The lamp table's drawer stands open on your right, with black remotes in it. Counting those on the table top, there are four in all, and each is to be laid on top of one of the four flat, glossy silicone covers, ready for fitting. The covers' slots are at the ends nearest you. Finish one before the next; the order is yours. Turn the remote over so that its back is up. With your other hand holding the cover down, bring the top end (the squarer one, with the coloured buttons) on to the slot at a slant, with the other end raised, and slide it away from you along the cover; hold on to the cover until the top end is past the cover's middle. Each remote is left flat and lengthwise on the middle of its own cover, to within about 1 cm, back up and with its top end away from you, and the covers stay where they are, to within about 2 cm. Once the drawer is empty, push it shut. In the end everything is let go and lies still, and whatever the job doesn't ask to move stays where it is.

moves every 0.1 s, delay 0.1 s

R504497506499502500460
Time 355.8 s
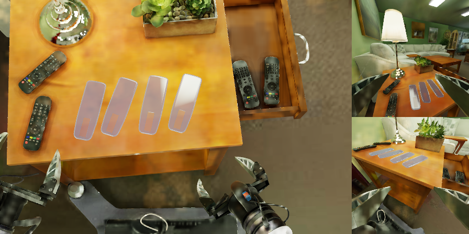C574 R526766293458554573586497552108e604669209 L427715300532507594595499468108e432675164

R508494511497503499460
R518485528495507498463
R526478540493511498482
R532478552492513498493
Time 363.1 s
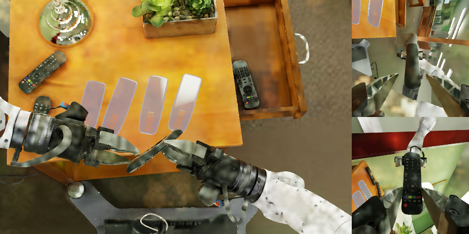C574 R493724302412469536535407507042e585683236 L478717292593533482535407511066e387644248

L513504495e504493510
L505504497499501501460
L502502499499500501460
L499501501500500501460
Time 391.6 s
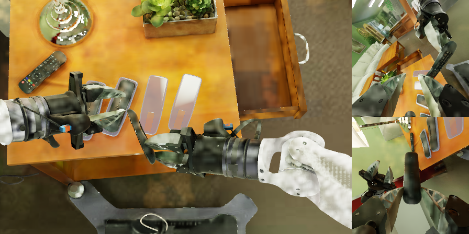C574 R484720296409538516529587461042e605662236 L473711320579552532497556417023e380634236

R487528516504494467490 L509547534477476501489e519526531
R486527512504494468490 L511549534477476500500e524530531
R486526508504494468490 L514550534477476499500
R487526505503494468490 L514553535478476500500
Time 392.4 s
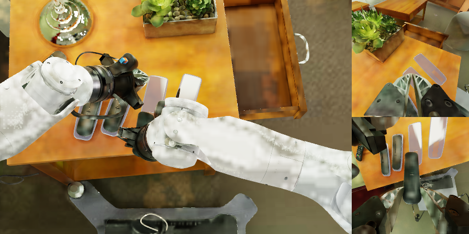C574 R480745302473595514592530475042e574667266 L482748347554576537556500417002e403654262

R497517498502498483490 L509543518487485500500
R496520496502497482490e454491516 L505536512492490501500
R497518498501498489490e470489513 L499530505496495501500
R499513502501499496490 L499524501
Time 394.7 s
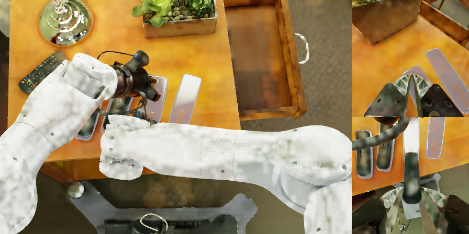C574 R478758302502599517598502480042e551662275 L487773355547582533573485434002e430667269

R505503515 L498503497
R506503522 L498503497
R506503526 L498504497
R506503528 L498504497
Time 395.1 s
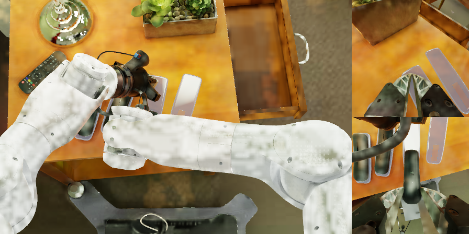C574 R479761307502599517598502481042e550660276 L487773355547582533573485434002e430667269

R506502527 L498504497
R506502527 L498503497
R503506520505501499490 L496495498501500499500
R502510514510501498490 L493487500503500497500
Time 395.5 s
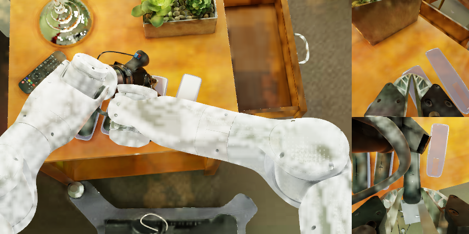C574 R481762318502598518598502480042e547659277 L486772354547582533573485434002e429667268

R502516507513499497490 L480473510511500489500
R502518506513499496490 L471462518518501481500
R501518506513499496490 L445475512513499490500
R501517507514499496490 L433488506506497500500
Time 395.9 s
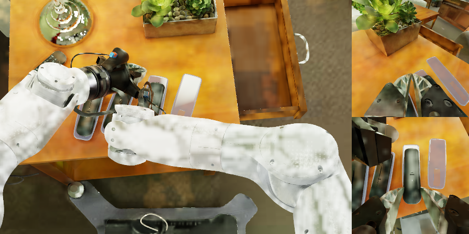C574 R482767324506593537598502480042e545662275 L477762358559568545570485430002e416666263

R503516505511500496490 L432492503501497508500
R502514502508500497490 L431495500497497513500
R501508502505500498490 L433493501496498515540e478485492
R501506500503499498490 L432493501496498515540e482487493
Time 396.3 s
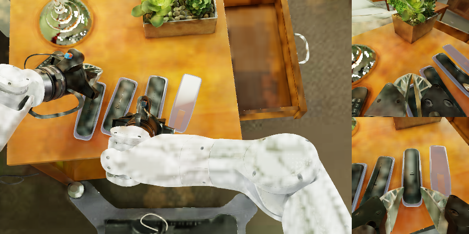C574 R483772327510586550598501480042e541665273 L448761357548575546574494433008e405661258

R500502500501499499518 L433492502497496514540
R501502499500500500518 L431493501496496515528
R501493499500500500516 L435495501496497515516
R501483498 L437497502497497514506
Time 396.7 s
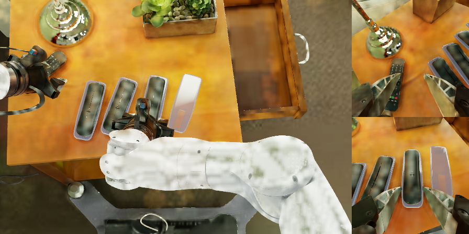C574 R483772327510585552598500480057e542665273 L420760356528587542577506437058e400656257

R501463492498499510500 L457504501498498509500
R502448485496499519500 L476509501499499505500
R508447478495499529500e594486490 L494507502
R505453471494498535500e600494469 L499502502
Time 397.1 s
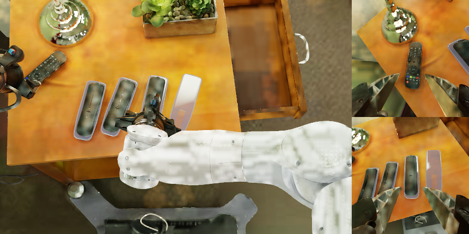C574 R483757323494587549597517481058e559659274 L405762356517590539578513438062e400654259

R513459466492499536500
R512458467492499536500
R513460470493499534500 L502499501
R514463471493499533500 L502499501
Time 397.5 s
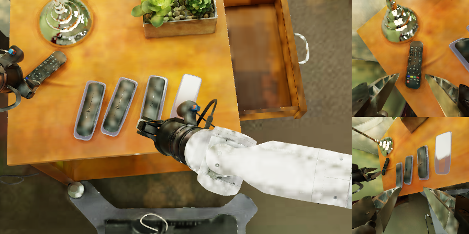C574 R484739311448576539576562480058e593656259 L405763356516591539578513438062e401655259

R512474479495500523500
R511485487497500514500
R502492492498499507500
R503500497
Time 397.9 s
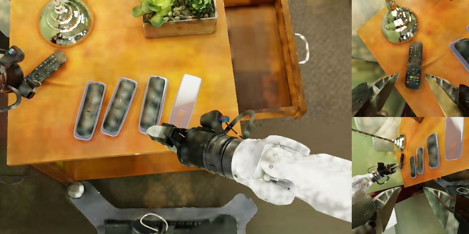C574 R488729303427560534555580477058e606651246 L405763356517590539577513438062e401655259

hold
hold
L498505500
L497511499501501500500
L497520497
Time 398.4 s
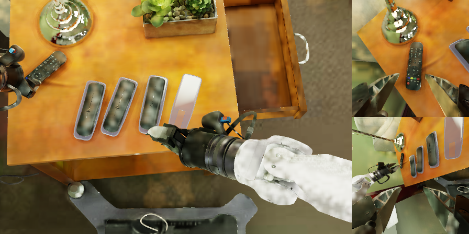C574 R488729303427559534554581476058e606651245 L405763357517590540577513438062e402655260

L497525496
L498523496
L497519496
L497511497499500501460
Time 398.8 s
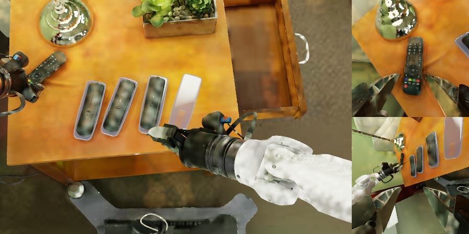C574 R488729303427559533554580476058e606651245 L405771356518590541576514437062e409660263

L498505497499500501460
L498501498499500500460
L498501499500500500460
R500498499500500502507 L498493500500500500460
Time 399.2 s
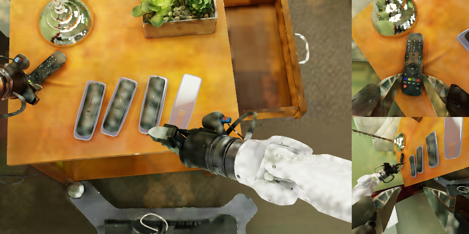C574 R488729303427559533554580476058e606651245 L405773356517590540576513437042e412661264

R500497498500499504507 L499485499500500500460
R500494497499498508500 L504465498503502500490
R500492497498497511500 L511450496505505499490
R502490496497497515500 L527447486512515497490
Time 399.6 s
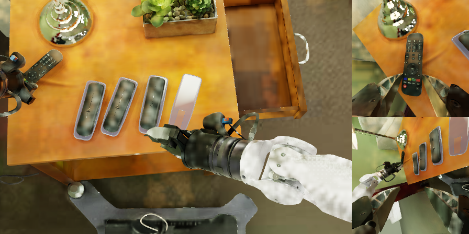C574 R487727301421553531548585476064e607651243 L404764354516590541575515436042e400655257

R502487495496496518500 L538452478518523497490
R503488494496495519500 L543461467520526497490
R502487495496495520500 L544465465521526497490e474485455
R501487493496495520500 L542468463520526497490e481488461
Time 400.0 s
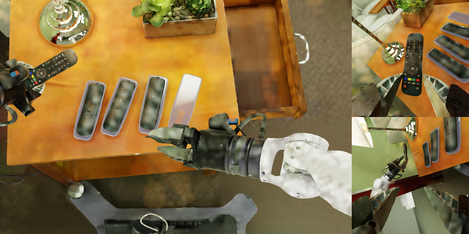C574 R487720299407531522525593474064e607653242 L418745346534576555553533422042e384645240

R501487493496495520500 L541467465520525497490
R501488493496494521500 L539467466521525498490
R500488493496494521500 L540467465521525498490
R499489493496495520500 L539469465520525498490
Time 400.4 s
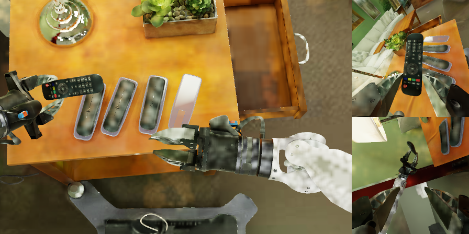C574 R488713295401501513497595470064e602659244 L436730333558556559523558422042e378640228

R499488493496495519500 L539468466520525498490
R499490495496496516500 L538467467520525498490
R499492497497497513500 L538466468520525498490
R498495497498497509500 L535468471519523498490
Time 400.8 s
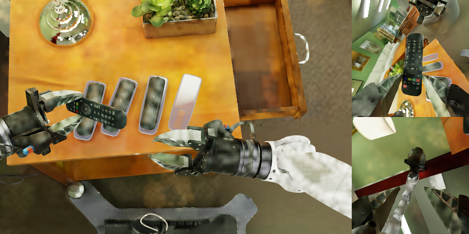C574 R488707293403476507476590463064e594668247 L452717319580538547498579439042e377637225

R498497498499498506500 L533469474519522497490
R499499499 L524478482513516498490
L515485490508509499490
Re499496506 L506492497504504499490
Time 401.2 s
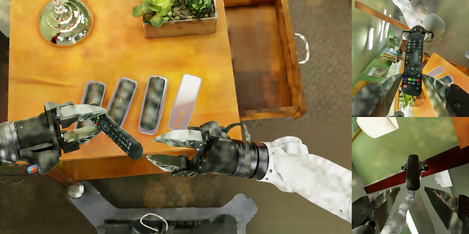C574 R488706292405469505470587462064e590671249 L464707309591528531486591460042e377638226

Re500496506 L502496500
R498500498 L499499503
L499499502
L500499502
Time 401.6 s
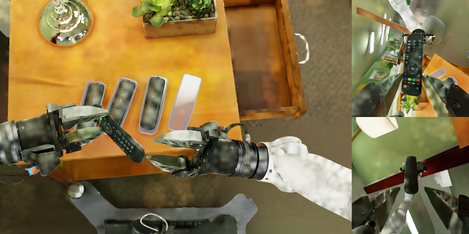C574 R488706292405470505470587462064e590670250 L465705309592526529486592463042e377638226

hold
hold
hold
hold
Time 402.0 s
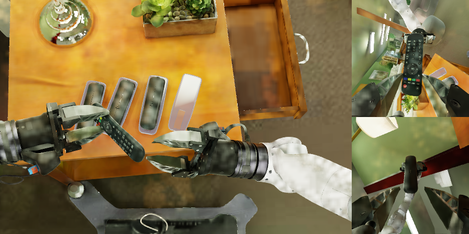C574 R487706292405469505470587462064e590670250 L465705309592526529486592463042e377638226

hold
hold
R496498501
R491496502499500500500
R483494502
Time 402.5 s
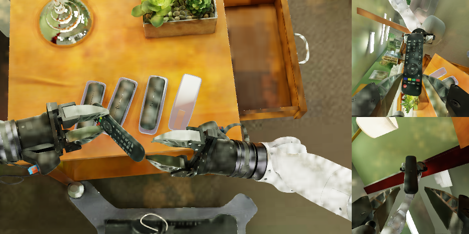C574 R486706292405469506470587461064e590670250 L465705309592526529486592463042e377638226

R479492503499499500500
R481492502
R486493501e496495509
R493497501500500500460e498494509
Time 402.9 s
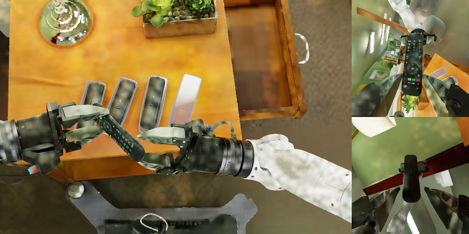C574 R479703293405470506470587460064e588670252 L465705309592526529486592463042e377638226

R497500498500499499460
R500502499500500499460
R500501499500500500460
R500501499500500500460 L499500500500500500520
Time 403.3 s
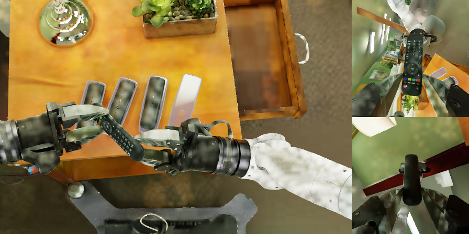C574 R478703293405470505470587460042e588668254 L465705309592526529486592463042e377638226

R500501499500500500460 L499500500500500500520
R505503499e501495505 L492499498500499500518
R509504499500500499490e502493505 L485497496
R515516504502500487490 L486513508490493500500
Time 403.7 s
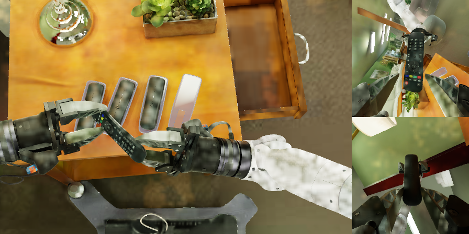C574 R479703293405469505470586460042e588668254 L464704309592526530486592463061e377638226

R521524508503501477490 L492529522481486499500
R524526511504502471490 L506541529476482498500
R521527510505502468490 L514546533475480498500
R518525510505501468490 L522545532474481498460
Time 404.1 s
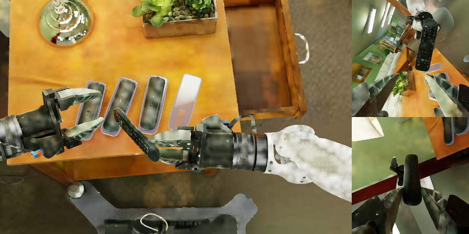C574 R486715295400504506502593464042e598656253 L462716319584533542500579438061e379642229

R516524509505501468490 L523544532473480497460
R512524507506501467490 L528541532473480497460
R510523506505501467490 L530541530474480497477
R506521504505501468490 L535538528474480497489
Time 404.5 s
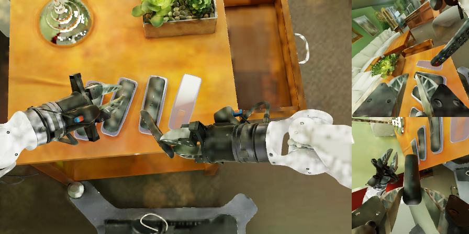C574 R494729299415551510546583470042e605644252 L471734334572549550526549416011e386652240

R504521504505501468490 L536537528474480498500
R500521501504500468490e480501526 L540533527474480497500
R497521501504499468490e468506535 L542531527474479497500e550531529
R493519502505500469490 L545530525474479497500e559530528
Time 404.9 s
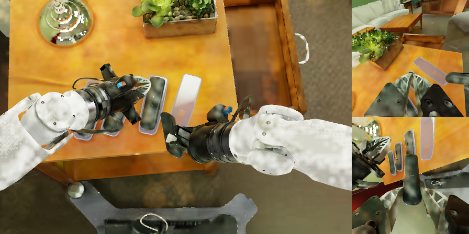C574 R498740301450585517580553472042e599641260 L485749345558566548553514416001e401662252

R491519501505499469490 L548529523474478496500
R491517499504499474490 L543527519477481498500
R492514501503499480490 L538522518481483498500
R495516502502500484490 L523523514487488499500
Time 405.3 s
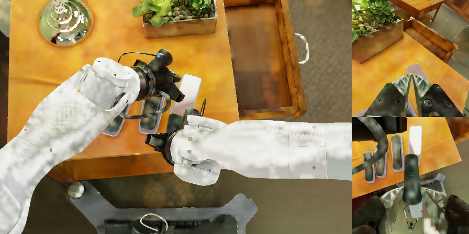C574 R497748301487597522595518474042e579644275 L504761353549579537574484435001e427671264

R496519504503500485490 L512527508492493500500
R498517501502500491490 L501524504496496501500
R498513499e490511499 L498519501
R501509501e500509497 L495513499
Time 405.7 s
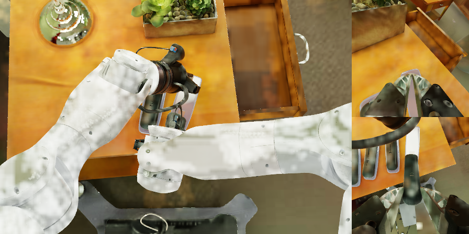C574 R496754302503597525597504475042e565647279 L510769356547582533580477444001e445670268

R500506500 L496510496
R500503501 L497509494
R499502501 L496510492
L496507495
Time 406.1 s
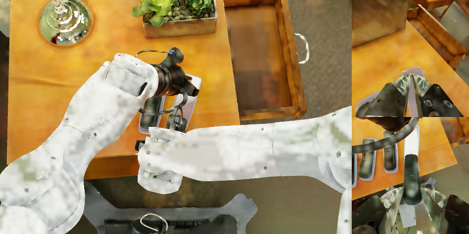C574 R496757302504597525597503474042e564649279 L509772355547582534580477444001e447670268

L496506496
L496506496
L496505496500500501505
L496505496500500501505
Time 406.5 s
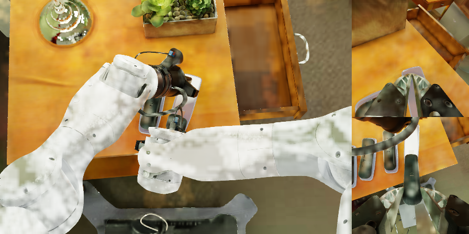C574 R496757302504597525597503474042e564649279 L509772355547581534580477444001e446671268

L496505496
L496505497
L496505497
R500503501 L497505497
R500507501 L497505497
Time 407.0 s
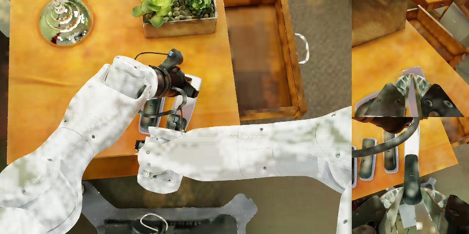C574 R496757302503597525597503474042e564649279 L509772355547581534580477444002e446671268

R501509500 L496505497
R502508500 L496504497
R503506503 L497504497
R504505506 L497505497
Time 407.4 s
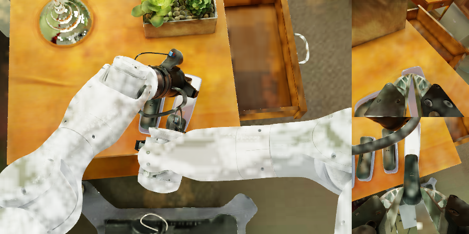C574 R496760303503597525597504474042e564651278 L509772355547581534580477444002e446671268

R507504513 L497505497
R509504519 L496504497
R511503525 L496504497
R511502529 L497504497
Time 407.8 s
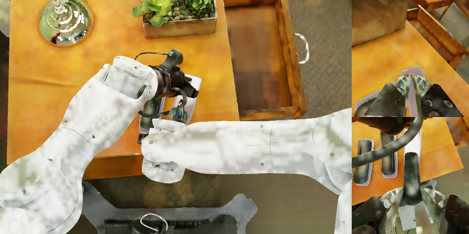C574 R497761308503597525597503475042e564651278 L509772355547581534580477444002e446671268

R511502529 L497505497
R510502527 L497505497
R506505521505502498490 L494496498500500499500
R504508516509502496490e492511497 L491487500501501497500
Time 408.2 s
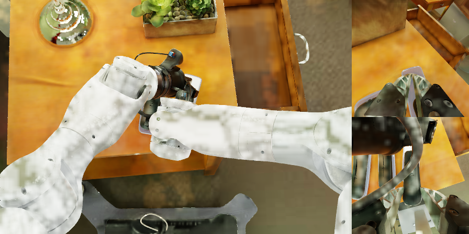C574 R501763319504596527597503474042e563651278 L509772355548581534580477444002e444671267

R502514509511501495490e488516496 L477472509507501486500
R502517508512502495490 L470460517513501476500
R503516509513502494490 L443471506510498486500
R504517509512502494490 L436480492506498496500
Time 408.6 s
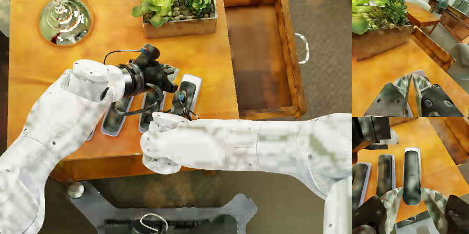C574 R501766324509591541596503472042e559655278 L501763358562567540574469440002e431672264

R503514507510502495490 L438481482503498503500
R503511506508501496490 L438483478500497508500
R502507504505501497490 L440482476500498510500
R502505502503501498490 L440481478500498510500e459485466
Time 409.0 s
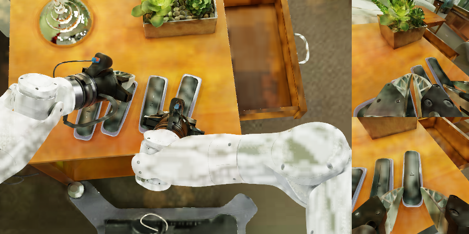C574 R502772328516582554595501470042e551661276 L470756351556570546578475443002e405668250

R502502501501500499518 L439482477500497510500e464484466
R502501499500500500518 L438481479500497509500
R502492500500500500516 L437483477499497509540
R502484500 L437483478500497510540
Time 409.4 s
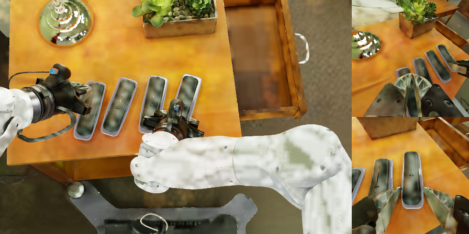C574 R502772328517581555595500470057e551661275 L444751341543578546583486447008e390660238

R516473503500503504500 L441485479500498510540
R530468504500505507500 L444486480499498509525
R552480508501509511460 L460488485500498507513
R561495508501511515460e574496475 L474491490500499505500
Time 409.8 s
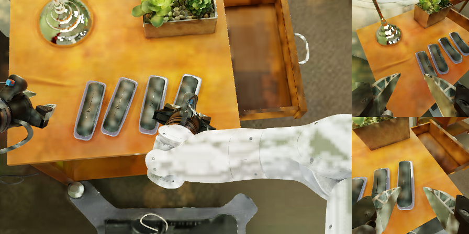C574 R510763330514582555594507466052e563655276 L419746332529583547587497450057e381649229

R572504506499512516460e574500463 L493495495e498498493
R572505505499512516479 L499497500e500502496
R572504506500513515492 L504498501
R571504506500513515500 L504498501
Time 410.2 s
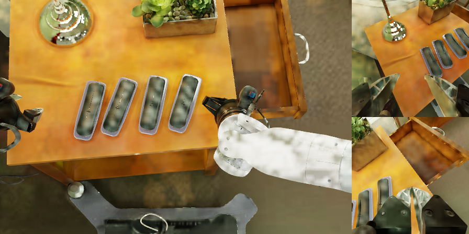C574 R535764333502584554584528453004e590653264 L414745330526585546587500451059e380647226

R571504506500512515500 L503498501
R574504508500512515500 L503498501
R574504508500513515500e523496466 L502498501
R575504509500513514500e516499472 L501499501
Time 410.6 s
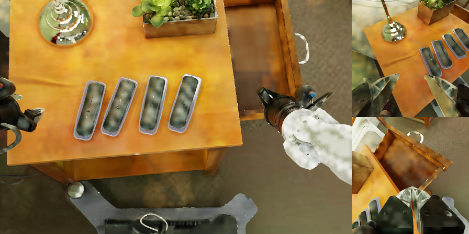C574 R560765336490584554567546441002e604650250 L415744330527584547587500451059e380647226

R574504508500513515500
R575505509500513515500
R562518507500510510500
R548531505500508507500
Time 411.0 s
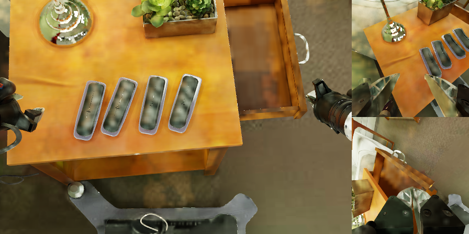C574 R587767340480581556545558432002e606652244 L415744330527584547587500450059e380647226

R521543501500504504500
R512548499
R501539498
R502529497
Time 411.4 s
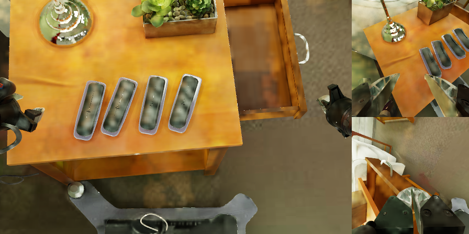C574 R595781342479579558538561431002e597662249 L415744330527584547587500450059e380647226

R503514499
R502506498
hold
hold
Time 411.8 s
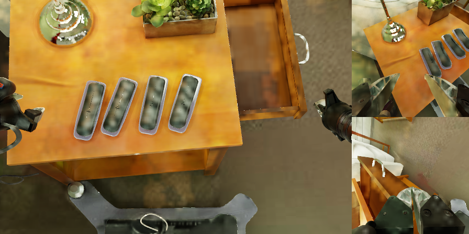C574 R595788341479579557538560430002e589669251 L415744331527584547587500450059e380647226

hold
hold
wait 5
R492500500499500501500
R484500499499500502500
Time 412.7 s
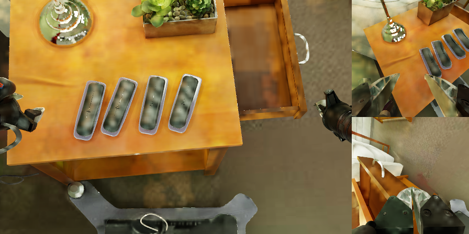C574 R595788341480580557538560430002e590669251 L415744331527584547587500450059e380647226

R474500500500501504500
R470500499499502506500
R460504496497503512500
R451507494496505518500
